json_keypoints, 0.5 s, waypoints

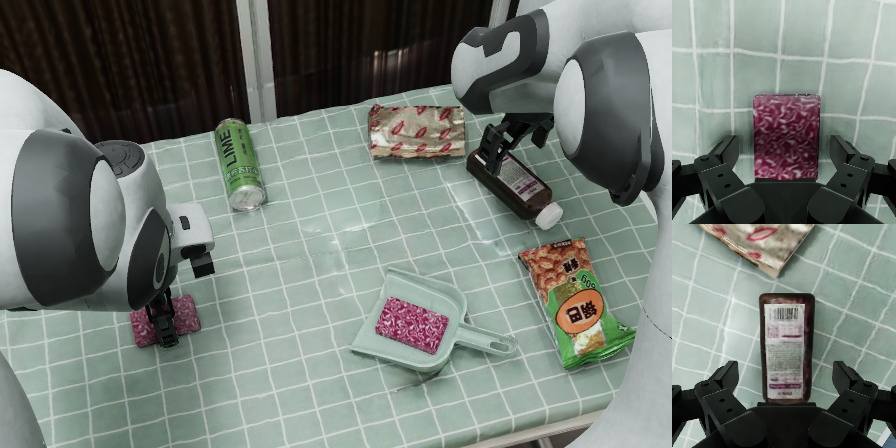R 596 -353 81, 0 0 -100, 44 -90 0, 85. L 458 182 17, -1 0 -100, -99 -16 1, 81. Camera -145 49 1019, 58 -10 -81, -18 -98 0
{"right": {"points": [596.2, -353.5, 200.9, 572.9, -306.3, 81.0, 619.4, -400.4, 80.8]}, "left": {"points": [459.1, 181.1, 136.5, 408.3, 173.3, 16.8, 508.3, 189.8, 16.2]}}

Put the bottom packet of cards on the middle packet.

{"right": {"points": [596.1, -353.5, 200.8, 572.7, -306.3, 80.8, 619.3, -400.4, 80.7]}, "left": {"points": [456.2, 182.7, 136.4, 424.5, 177.3, 16.4, 487.9, 187.9, 16.4]}}
